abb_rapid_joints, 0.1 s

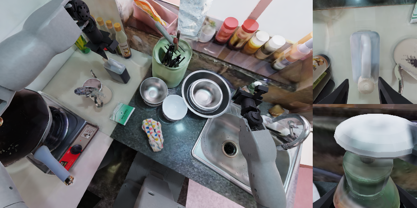R joints -25 -35 33 93 -53 -26 -30, 750 -234 110, 92 2 -39, 2 -100 0, 67. L joints 78 71 -78 -80 6 3 89, 608 495 224, -1 -17 -99, -99 11 -1, 39. Camera 321 110 741, 26 12 -96, 39 -92 -1
T_ROB_R: MoveAbsJ [-24.6,-35.2,33.1,93.2,-53.3,-26.5,-30.3], vmax, fine, tool0;
T_ROB_R: g_MoveTo 67.5;
T_ROB_L: MoveAbsJ [77.6,70.8,-78.0,-79.8,5.5,2.8,88.6], vmax, fine, tool0;
T_ROB_L: g_MoveTo 39.3;

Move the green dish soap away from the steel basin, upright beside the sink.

T_ROB_R: MoveAbsJ [-24.5,-36.0,32.2,95.5,-54.5,-28.3,-31.6], vmax, fine, tool0;
T_ROB_R: g_MoveTo 27.5;
T_ROB_L: g_MoveTo 39.9;
